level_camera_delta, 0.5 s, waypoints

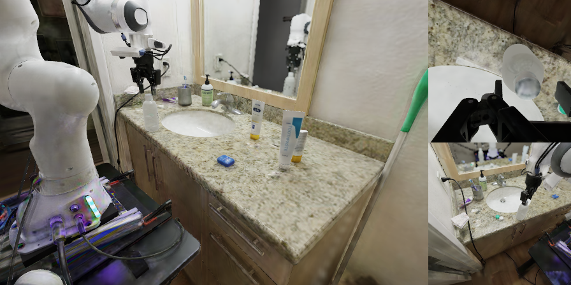R -277 218 886, -1 100 -3, -88 1 47, 64. Camera 386, 0 45 89, 100 -1 0

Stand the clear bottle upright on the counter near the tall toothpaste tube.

R502518502503500499499
